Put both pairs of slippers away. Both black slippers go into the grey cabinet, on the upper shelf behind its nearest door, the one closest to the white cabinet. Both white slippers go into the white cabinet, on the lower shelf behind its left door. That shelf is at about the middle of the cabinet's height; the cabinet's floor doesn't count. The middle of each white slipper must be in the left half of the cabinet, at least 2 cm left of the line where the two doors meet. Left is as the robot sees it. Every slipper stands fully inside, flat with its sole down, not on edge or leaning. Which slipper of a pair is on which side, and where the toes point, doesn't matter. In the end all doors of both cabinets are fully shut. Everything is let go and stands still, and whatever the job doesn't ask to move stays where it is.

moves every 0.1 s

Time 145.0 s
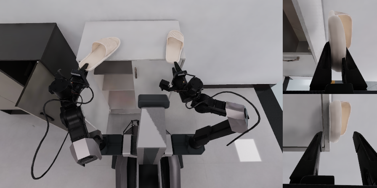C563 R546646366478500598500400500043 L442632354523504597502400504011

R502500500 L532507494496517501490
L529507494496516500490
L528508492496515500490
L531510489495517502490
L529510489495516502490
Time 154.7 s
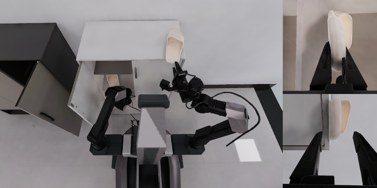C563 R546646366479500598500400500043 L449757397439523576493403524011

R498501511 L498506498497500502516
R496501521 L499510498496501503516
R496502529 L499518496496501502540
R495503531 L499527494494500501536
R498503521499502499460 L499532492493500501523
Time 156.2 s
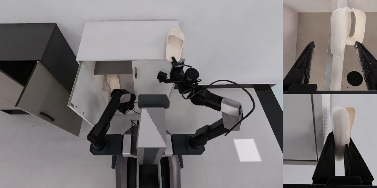C563 R544644376479502598498400502011 L454769389440527575488404526059

R502495500 L504502488495501504500
R502494500 L503502490495502504500
R501495500 L502503490496501503500
R501495500 L503503489496501503500
R501496500 L503503489495501504500
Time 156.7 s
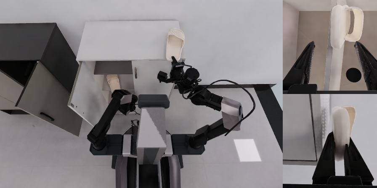C563 R544644376479502598498400501011 L457768386440527575488404525059

R501497500 L502502489495501504500
R501497499 L502502490495501504500
R501497499 L501503492496501504500
R501497500 L500503494496501504500
R501497500 L498504495496501503500
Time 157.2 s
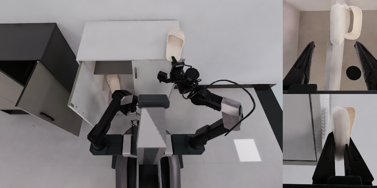C563 R544644376479502598498400501011 L458767384439527575489404526059

R502497500 L498505495495501503500
R502497500 L498504496495501503500
R501497500 L498504496496501504500
R501497500 L498504496496501503500
R502497500 L498505496496502503500
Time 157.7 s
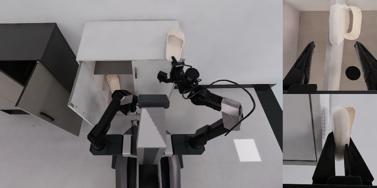C563 R544644376479502598498400501011 L458767384439527575489404525059

R502497500 L498505496495502504500
R501497500 L498506496496501503500
R501497500 L498506496495501503500
R502497500 L498506495495501504500
R502497500 L498506495495501504500
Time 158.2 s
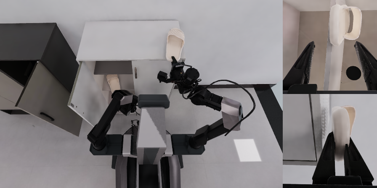C563 R544644376479502598498400501011 L458767384439527575489404526059

R501497500 L498506496496501503500
R501497500 L498505496496501503500
R505493491502495501491 L498490495493503506500
R508489482504490501491 L498475495491505510500
R511488483504492501491 L498477496493505508500
R513488481504492502491 L497477495493505507460
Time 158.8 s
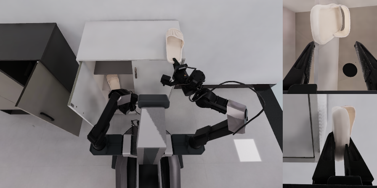C563 R544642372470499595498400499011 L458759384440526576495404529059

R511491478504489501491 L497474493490506510460
R513493475504488500491 L497465493491506510460
R513492483503493501491 L498478495494504507473
R513493482504493502491 L497480494493505507487
R511497478504490502491 L496476493490506510500
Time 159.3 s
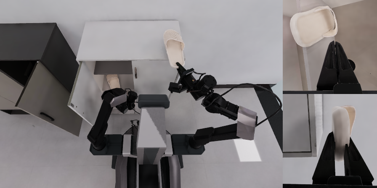C563 R547641362452495587499400494011 L457745383443527578509408538000

R512499473504488501491 L495466493491507510500
R512496482503493502491 L496478495494505507500
R512496481504493503491 L495480494494505506500
R509501477505490502491 L494477492491507509500
R510504473505488501491 L493467492491507509500
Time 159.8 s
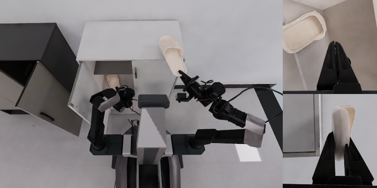C563 R549643351436491576501401489011 L456729381447527580521413544000

R510500482504493502491 L495479493494505506500
R510500482504493503491 L495480494494505506500
R507504478505490502491 L493476493492507508500
R508507474505489502491 L491467492492508508500
R508503483504494502491 L493479494495505506500
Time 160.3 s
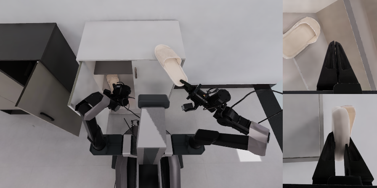C563 R551648341424488564504401485011 L453714379453528583532417546000

R507503483504493503491 L491481493494505506500
R504507478505490503491 L489478492492507508500
R504513475505489502491 L486468491493508507500
R504508484503493501491 L490479494495505504500
R501511487503493501491 L490482494494505505500
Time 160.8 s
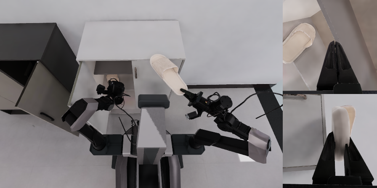C563 R551653332414483549508402481011 L450702377459531586541422547000

R497517485503491501491 L490479493492507508500
R494527482502489499491 L487469491493507508500
R496518488501493499491 L490479493496505505500
R493517494500495499491 L491482494495505505500
R487521495500493500491 L490480494492507508500
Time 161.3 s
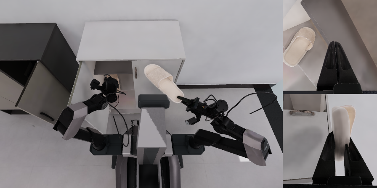C563 R548662326408483536510403480011 L446689375465533588552429548000

R481531495498491498491 L488473494492507508500
R484528498497494497491 L490479494495505505500
R482526500497495496491 L490481494494505506500
R479523501498496498491 L489479494492507508500
R475528502497496497491 L486472494492507508500
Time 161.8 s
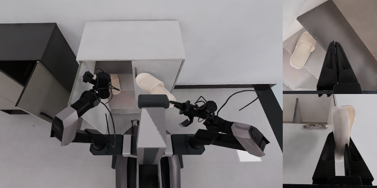C563 R541673325405487529509402484011 L442676374471536589562436546000

R479525501497496496491 L488480494494504506500
R477524501497498496491 L488483494494505506500
R474522502498500498491 L487481493492507508500
R469526500497499497491 L483474492492507508500
R475524499496498496491 L487482493493505506500
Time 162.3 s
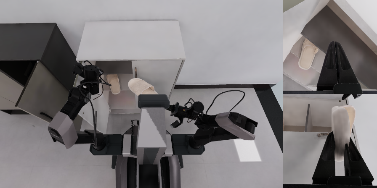C563 R529686326404494528503401490011 L436660372477539589572445542000

R474523499496501496491 L484487493492504506500
R471519501497504497491 L482489492490507508500
R465522499496504497491 L477484492490506508500
R472520498497502497491 L482490493492503506500
R472517500497504497491 L482498494492503505500
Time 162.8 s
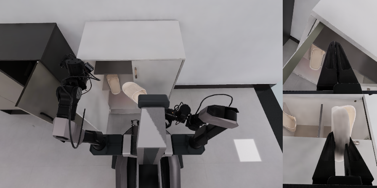C563 R518695327406501534497400495011 L428650370481542589580454539000

R469515503497508498491 L481505493489505506500
R463516503498509498491 L474504491489503507500
R471514499498505498491 L480505493491502504500
R472516502498506498491 L480510491491502503500
R470514508499509500491 L479515489490505504500
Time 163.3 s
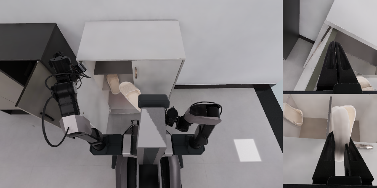C563 R506702329413507548492400500011 L421648367486549586588466534000

R465515510499511500491 L475516487489504504500
R473515505499507499491 L481514490491501501500
R474517507499507499491 L484518489491503500500
R473516513499510500491 L486522485490507501500
R469518517500512500491 L482525481488505500500
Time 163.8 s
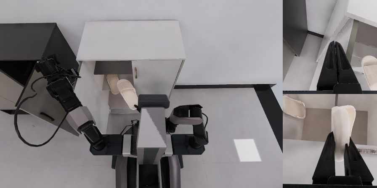C563 R492710335424508564492400503011 L412653362491557582594478525000

R476516511500508500491 L487521486491503498500
R478518513500507500491 L493519487492502497500
R479519518500509501491 L498520485492505498500
R477522522500511501491 L499522484492506497500
R483518517500508500491 L499519488493503496500
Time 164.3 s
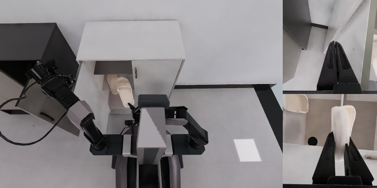C563 R481719342435509575492400504011 L408658357495563577597484519000

R485519519501507501491 L501513493495500495500
R486520525501508502491 L503508496497500496500
R485524530500510502491 L504507496497500496500
R490521523500507500491 L504507496497500496500
R492520523500506501491 L504507496497500496500
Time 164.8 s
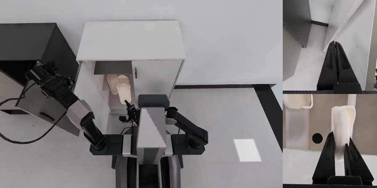C563 R475728352444508582494400505011 L408660356496564576597484519000

R493520527500507502491 L504507496497500496500
R493523533500508502491 L504507496497500496500
R495519525500506501491 L504507497498500496500
R497519525499505501491 L504507497498500496500
R498520528499505502491 L503507497497500496500
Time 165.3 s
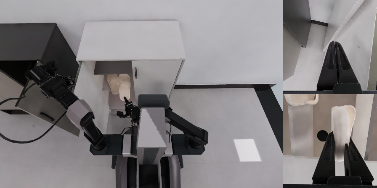C563 R472737364452507587496400506011 L408660356496565576597483519000

R498522533499506502491 L504506496497500496500
R500518527499505501491 L504506496498500496500
R500518526498505500491 L504506496498500496500
R500517529497505501491 L504506497497500496500
R500519533497505502491 L504506497497500496500
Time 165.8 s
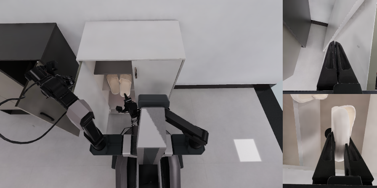C563 R471746375458510590497401510011 L408660356496565576597483519000

R502514526498504502491 L504506497498500497500
R503514525499503501491 L504507496497500496500
R501513525499502501491 L504507497497500496500
R501511524499502502491 L504506497497500496500
R504509523 L504506497497500497500
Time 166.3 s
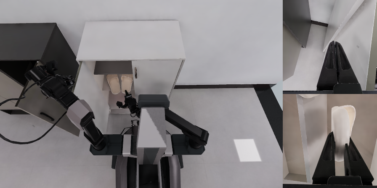C563 R471755387462513592499401514011 L408660356496564576597483519000

R503506519 L504506496497500497500
R502504516 L504507496497500496500
R502502514500501501491 L504507496498500496500
R502500511 L504507497497500496500
R501500508 L504507497497500496500
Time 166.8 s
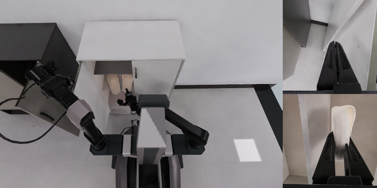C563 R472758392463514592498401514011 L408660356496565576597483519000

R500502506 L504506497498500496500
R500504505 L504506496497500496500
R501505504 L504506497497500496500
R501503504 L504506497498500497500
R501499504 L503507497498500496500
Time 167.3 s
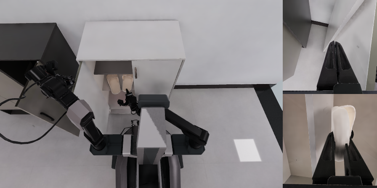C563 R472761393463514592498401515011 L407660356496564576597483519000

R500495504 L504507497497500496500
R500494503 L504506497497501496500
R500494503 L504506497497500496500
R501495503 L504507496497500496500
R501495503 L504507497497500496500
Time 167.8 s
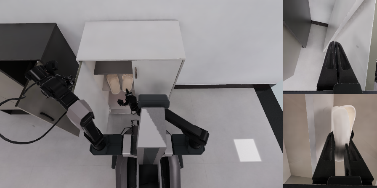C563 R472761394463514592498401514011 L408660356496564576597483519000

R500495503 L503507497497500496500
R500495503 L504507497497500496500
R501495503 L504507496497500496500
R501495503 L504507496497500496500
R501495503 L504507496497500496500
R501495503 L504507497497500496500
R500494502 L504507497497500496500
R500498502501501501517 L504507497497500496500
R500501502501501501517 L503507496497500497500
R500508501500500501540 L503507496497500497500
R501517499500500500535 L503507497498500496500
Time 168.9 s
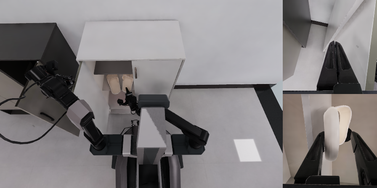C563 R472761394463512592501401513045 L408660356496565576597483519000

R501520498500500500523 L504506497498500496500
R501524498499500499506 L504506497497500496500
R501517498 L504506497497500496500
R501509499 L504506497497500497500
R505504491 L504507496497500496500
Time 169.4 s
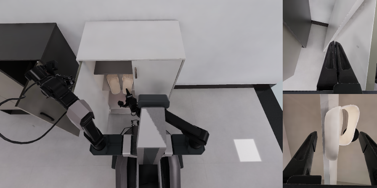C563 R472767393463512592501401513059 L408660356496564576597484519000

R508501482 L504507496497500496500
R509501478 L504507496497500496500
R505499478 L504507497498500496500
R504498482 L504507497498500496500
R503499489 L504507497497500496500
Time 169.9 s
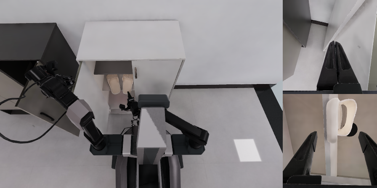C563 R476766385463512592501401513059 L407660356496565576597483519000

R502500491 L505505496497500497500
R503501492 L504506497498500496500
R503501491 L504507496497500496500
R503501491 L504507496497500496500
R503501491 L504506497498500496500
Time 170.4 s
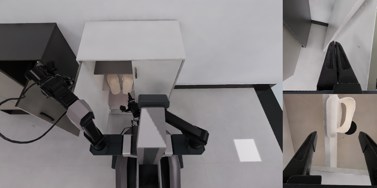C563 R477766382463512592501401513059 L407660356496565576597483519000

R502501491 L504506497498500496500
R501501493 L504506497497501496500
R501502496 L504506497497500497500
R501502498 L504506497498500496500
R501502499 L504506496498500496500
